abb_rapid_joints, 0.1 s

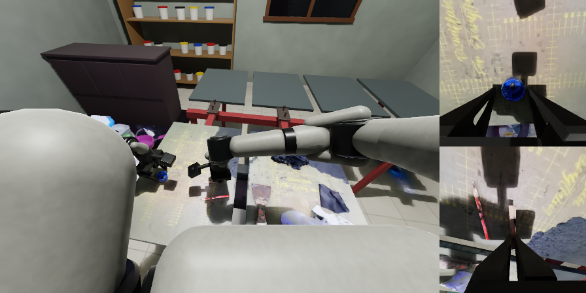R joints -57 11 -84 -100 -1 73 -53, 394 55 26, 0 -4 -100, 99 17 -1, 7. L joints -38 74 -54 -102 -5 -4 -60, 423 295 25, -6 -25 -97, -97 24 -1, 60. Torso joints 688. Base. Camera 65 58 553, 70 0 -72, 0 -100 0
T_ROB_R: MoveAbsJ [-56.6,10.5,-84.1,-100.1,-1.2,72.9,-52.9], vmax, fine, tool0;
T_ROB_R: g_MoveTo 6.5;
T_ROB_L: MoveAbsJ [-37.6,74.4,-54.4,-101.9,-5.2,-4.2,-60.2], vmax, fine, tool0;
T_ROB_L: g_MoveTo 60.5;
Set_torso [688.3];
Set_base [0.0,0.0,0.0];

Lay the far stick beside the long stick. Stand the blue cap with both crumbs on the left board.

T_ROB_R: MoveAbsJ [-55.4,10.1,-84.4,-99.1,-1.7,72.4,-52.1], vmax, fine, tool0;
T_ROB_R: g_MoveTo 25.6;
T_ROB_L: g_MoveTo 61.7;
